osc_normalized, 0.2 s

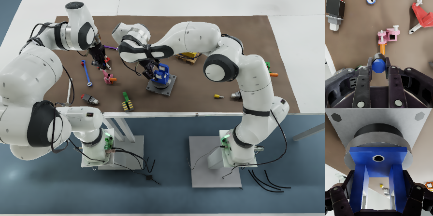R 337 48 89, -18 -55 -81, 95 -32 1, 75. L 332 345 181, -2 -1 -100, 99 -13 -2, 24. Camera -294 6 982, 42 2 -91, 1 -100 -2

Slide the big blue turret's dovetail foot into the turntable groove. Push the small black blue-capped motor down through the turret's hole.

[0.005, 0.002, 0.000, 0.008, 0.001, -0.103, 0.20, 0.000, 0.000, 0.000, 0.000, 0.000, 0.000, 1.00]
